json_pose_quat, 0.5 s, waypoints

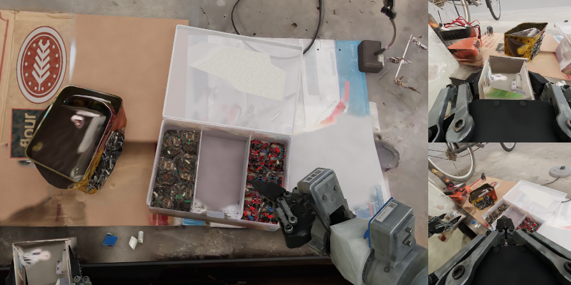R 460 -108 187, 57 57 -58, 63 -77 -14, 0. L 375 208 55, 89 26 -37, 26 -96 -5, 83. Camera 292 2 849, 33 -8 -94, -1 -100 8
{"right": {"position": [0.460, -0.108, 0.187], "rotation": [0.210, -0.848, -0.270, -0.405], "gripper": 0.000}, "left": {"position": [0.375, 0.208, 0.055], "rotation": [0.096, -0.821, -0.096, -0.554], "gripper": 0.083}}

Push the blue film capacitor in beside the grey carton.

{"right": {"position": [0.429, 0.019, 0.131], "rotation": [0.215, -0.802, -0.400, -0.389]}, "left": {"position": [0.333, 0.176, 0.038], "rotation": [0.082, -0.851, -0.090, -0.510], "gripper": 0.076}}
